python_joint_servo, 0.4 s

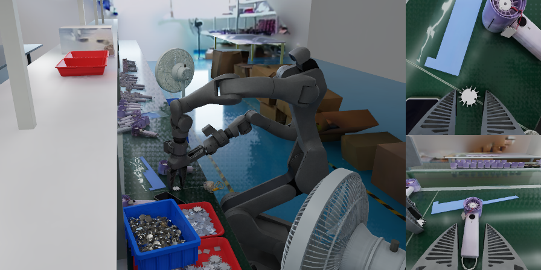R joints -98 -1 -17 -146 -4 -60 -7, 350 -106 70, 84 11 -53, 13 -99 0, 57. L joints -31 22 123 -80 -109 56 2, 393 73 17, 9 -11 -99, -77 -64 0, 57. Base. Camera 286 1575 816, -1 -94 -34, -100 1 0
right.servo_j([-1.702, -0.009, -0.299, -2.542, -0.077, -1.053, -0.120])
right.gripper.move(0.057)
left.servo_j([-0.539, 0.385, 2.151, -1.397, -1.894, 0.974, 0.027])
left.gripper.move(0.057)
base.move(0.000, 0.000, 0.000)

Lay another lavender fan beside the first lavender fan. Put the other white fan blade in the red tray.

right.servo_j([-1.690, 0.024, -0.315, -2.475, -0.088, -1.018, -0.160])
right.gripper.move(0.058)
left.servo_j([-0.540, 0.388, 2.149, -1.403, -1.895, 0.976, 0.032])
left.gripper.move(0.058)
